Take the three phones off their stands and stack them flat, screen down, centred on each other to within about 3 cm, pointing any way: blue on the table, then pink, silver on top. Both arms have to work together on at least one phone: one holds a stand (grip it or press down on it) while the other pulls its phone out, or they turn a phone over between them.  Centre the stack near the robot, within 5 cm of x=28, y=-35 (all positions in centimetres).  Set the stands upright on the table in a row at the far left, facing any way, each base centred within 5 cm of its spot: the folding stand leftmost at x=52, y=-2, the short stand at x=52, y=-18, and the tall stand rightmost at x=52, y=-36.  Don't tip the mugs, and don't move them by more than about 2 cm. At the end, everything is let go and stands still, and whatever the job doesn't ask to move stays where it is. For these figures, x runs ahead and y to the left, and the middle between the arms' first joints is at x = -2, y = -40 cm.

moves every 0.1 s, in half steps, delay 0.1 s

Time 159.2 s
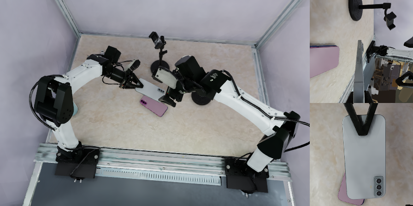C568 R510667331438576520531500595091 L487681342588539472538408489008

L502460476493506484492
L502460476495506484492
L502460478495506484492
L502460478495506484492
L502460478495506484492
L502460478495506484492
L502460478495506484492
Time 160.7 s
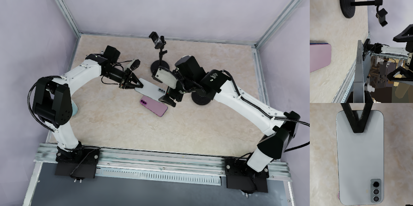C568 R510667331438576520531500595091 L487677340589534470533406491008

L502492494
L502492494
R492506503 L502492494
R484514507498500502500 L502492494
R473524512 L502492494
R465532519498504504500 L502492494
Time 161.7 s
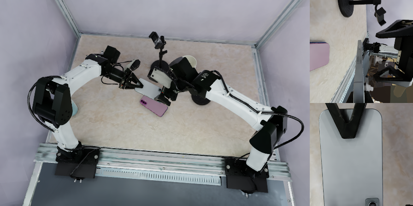C568 R505675335438576520532501595091 L487676340589533469532406491008

R468516504 L502498496
R474512504
R478510504
R478510504
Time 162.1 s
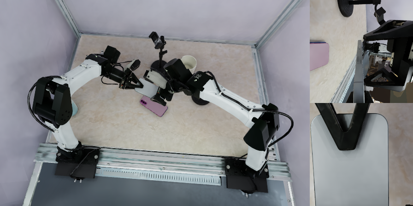C568 R501679336437575519531502595091 L487676340589533469532405491008

R482510501
R482512499
R482512499
R482514501
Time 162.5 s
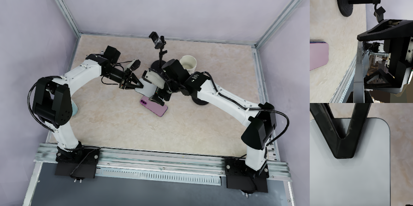C568 R499680337437575519531502595091 L487676339589533469531405491008

R486510501
R490506501
R492500499
R492498499
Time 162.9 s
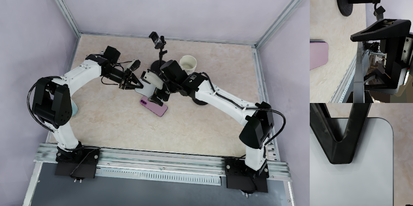C568 R498682337437575519531502595091 L487676339589532469531405491008

R494500498
R494500498
R494500498
R494500498
R494502498
R496502496
R496504496
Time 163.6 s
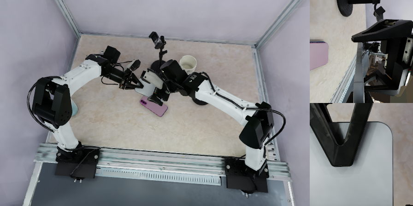C568 R497681338436575519531502595091 L487676339589532469531405491008

R496504496
R496504496
R496504496
R496504496
R496504496
R498504498
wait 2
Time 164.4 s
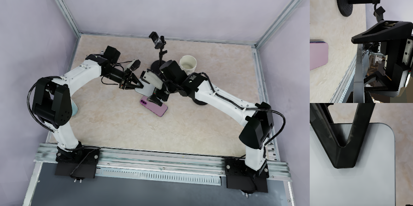C568 R497681337437575520532502595091 L487676339589532469531405491008

hold
hold
hold
hold
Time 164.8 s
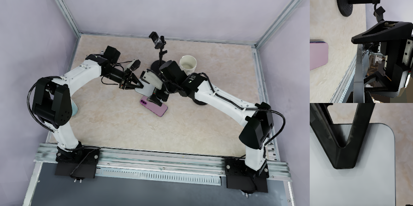C568 R497681337437575520532502595091 L487676339589532469531405491008

hold
hold
hold
R500502500500500500460
R500502500500500500460
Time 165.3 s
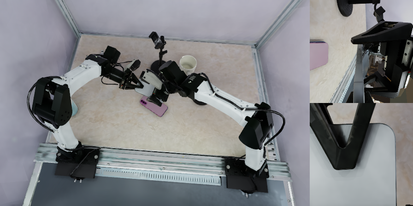C568 R497682337437575521533502594083 L487676339589532469531405491008

R502502500500500500460
R502502502502500500460
R502502502502500500460
R502502502502500500460
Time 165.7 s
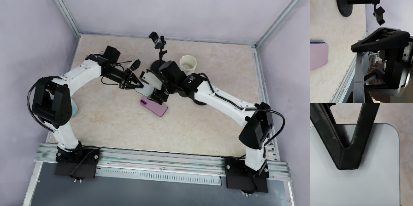C568 R496682337437575520532502595071 L487676339590532469531405491008

L498500500500500500532
L500500500500500500532
L498502500500500500527
L498506502
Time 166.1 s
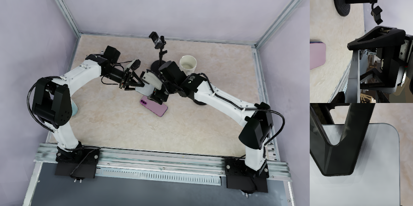C568 R497682337437575521533501594071 L488674339590530469529405492038

L498510504
R498494500 L496512504502498506500
R498492500 L496512504502498506500
R498492500 L488510507503498508500
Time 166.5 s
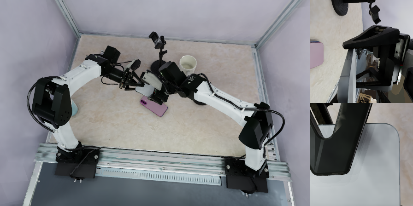C568 R497683337438575521533501594071 L488674339590529468528404492039

R500492500 L481508511503498508500
R520502493500500500490 L461502517503498508500
R541510485498502498490 L448494524505498508500
R550530476489516481490 L425488538509494507500
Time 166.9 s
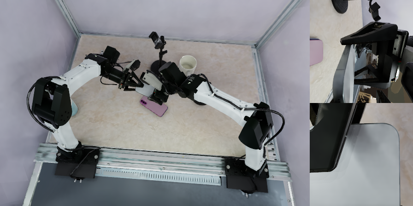C568 R497684337437574521533501594071 L486673338590530467529405492039

R564550465475532460490 L409482547509490507500
R536578473470544448490 L410482559521484515500
R505594480470548444490 L416492564530482522500
R489598491479540455490 L439502575538480531500
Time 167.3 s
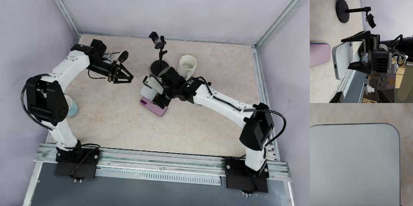C568 R501691334450584522544503590071 L474667346592532476529405486040

R505600492485532463490 L456498587551480538500
R529576492490524475490 L470496590551480538500
R528544504497518484490 L477498592547478535500
R521528507499512492490 L479512574532480530500
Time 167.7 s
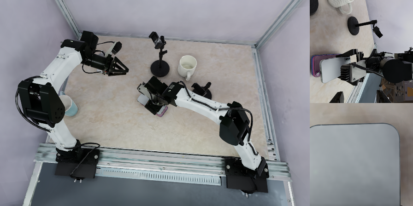C568 R498708332467592520555501584071 L470663354590542489538412471040

R514532505500508494490 L480520556520484525500
R514534503498506496490 L481518541514488521500
R512534503498504496490 L482516533509490517500
R512524503498504496490 L484514529509490515500
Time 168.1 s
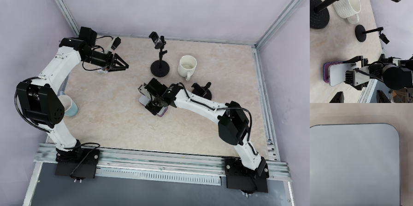C568 R499711332469593521556501583071 L470664359588547496543416467040

R510514505 L484516529507490516500
R510506503 L484516527507492516500
R512506503 L484516525507492516500
R512506503498504496490 L484516525507492516500
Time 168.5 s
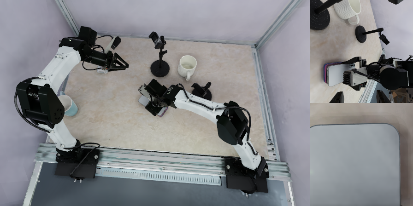C568 R499713332468593521556501583071 L470663359588547496543416466040

R514506503498504496490 L484516525507492516500
R514506501498504494490 L484516525507492516500
R514506501498504494490 L484516525507492516500
R514506501498504494490 L484516525507492516500
R514506501498504494490 L484516525507492516500
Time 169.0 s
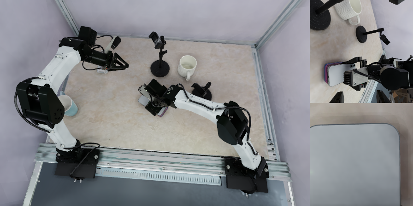C568 R499713333468592521556501583071 L469663359588548497544417466040

R514506501498504494490 L485516521505494512500
R514506501498504494490 L489516515503494510500
R514504501498504494490 L491514513500496506500
R514504501498504496490 L491514511500496506500
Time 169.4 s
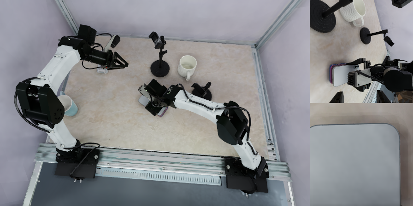C568 R499713333469593521557501582071 L469664361586551500548420465040

R512502499 L493512509
R510500499 L493512509
R508500499 L493512509
R508500499 L493512509
R508500499 L493512509
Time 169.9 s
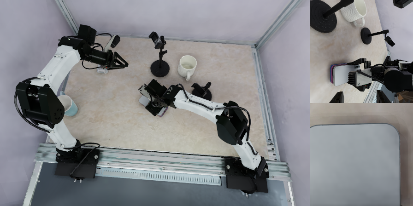C568 R499714332469593521557500582071 L468664361586552500548420464040

R508500499 L493512509
R510500499 L494510506
R508500499 L496508504
R508500499 L498508502
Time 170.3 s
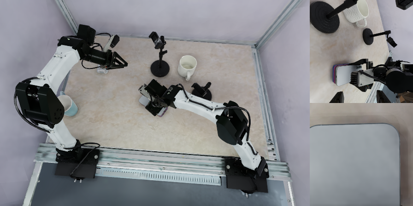C568 R499714332469593521557500582071 L468664362585553501550421464040

R508500499 L500508502
R510500499 L500506502
R510500499 L500506502
R508500497 L500506502
R508498497498500496521 L500506502
R508494497498500496521 L500506502
R508494497498500498520 L500506502
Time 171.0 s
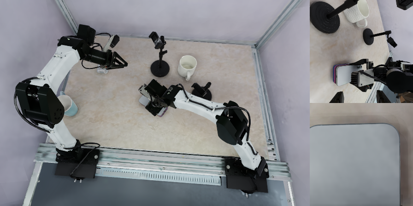C568 R499714332469593521557500582081 L467664362585553501550421465040

R508494497 L500506502
R506484498 L500506502
R506476498 L500506502
R506448498 L500506502
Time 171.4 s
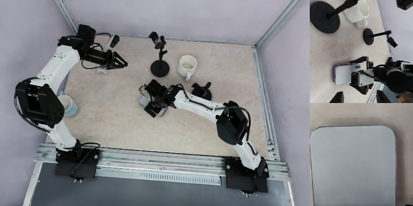C568 R500714332470593521557500582091 L467665362585553501550421465040

R504418500 L500504500
R512370499505502508500
R526340498507506514500
R568328491507510516500
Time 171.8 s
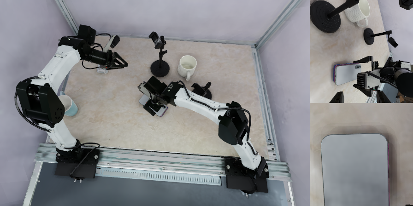C568 R499706333469593521558501582091 L467665362585553501550421465040

R598316493509514517500
R630332489507516516500 L521496488506504504540
R641356486503516512500 L544492477515506509540
R647382477501514510500 L583486454527510516536
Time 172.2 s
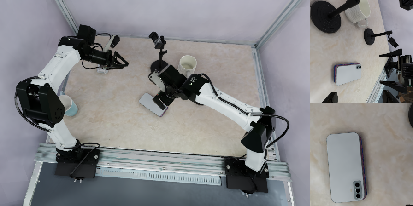C568 R512679334462588530563501577091 L468666363584554502551422465067

R646398471501512508500 L613476430538514521513
R650408461501510510500 L628466415548514521508
R647406455503508512500 L625460421553510518500
R649408447507508514500 L615470431555502514500
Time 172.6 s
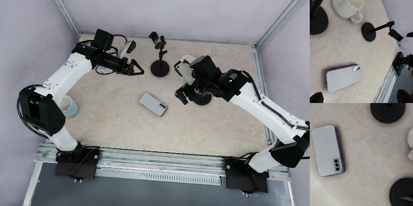C568 R535662333461584538572502569091 L485664352579562502554433448091

R646412441509508513500 L612480438555498514500
R643424429511508513500 L610486438555496512500
R639430424511510511500 L612484438559496508500
R632438408515510511500 L610482442563494506500
